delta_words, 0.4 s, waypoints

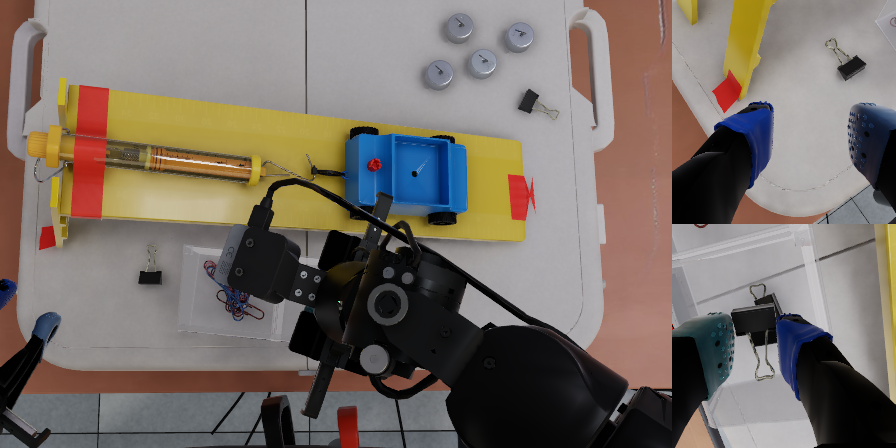R -23 582 31, -27 96 10, 33 0 94, 19. L -252 544 20, 42 68 61, 82 0 -57, 37. Camera 638, -2 99 16, 100 2 0

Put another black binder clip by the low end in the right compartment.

R left 2 near 2 tipaway 0 close 19 L right 0 tipaway 0 close 1
